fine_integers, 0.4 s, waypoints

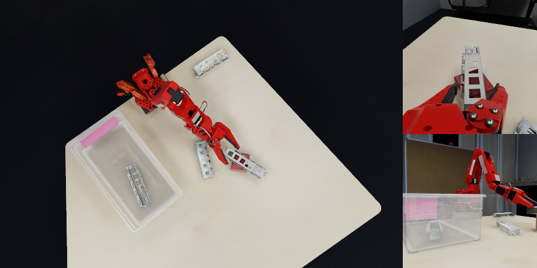R 268 98 75, 84 35 -42, 39 -92 -1, 45. Camera 378 -87 1436, -15 10 -98, 56 83 0
26797,9774,7523,-24297,-4833,-15543,4527

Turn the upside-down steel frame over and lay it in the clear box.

26675,9572,6984,-21984,-4319,-18187,4580
